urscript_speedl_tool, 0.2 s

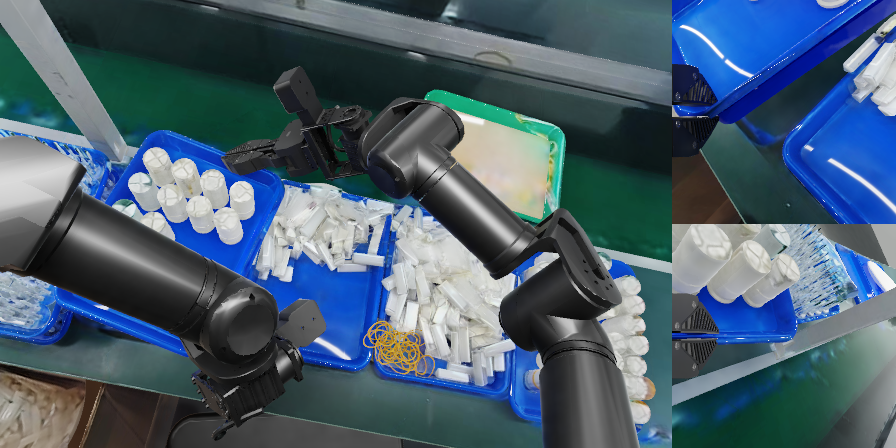R -101 764 390, -80 59 9, 34 32 89, 4. L -123 767 78, -46 86 23, 43 44 -79, 9. Camera 907, 10 93 34, 99 -10 0

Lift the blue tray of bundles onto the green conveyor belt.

speedl(in_tool([-0.016, 0.032, -0.067, -0.22, 0.08, 0.17]), a=5) # right
rq_move(255) # right
speedl(in_tool([0.000, -0.030, -0.007, 0.08, 0.09, 0.25]), a=5) # left
rq_move(255) # left
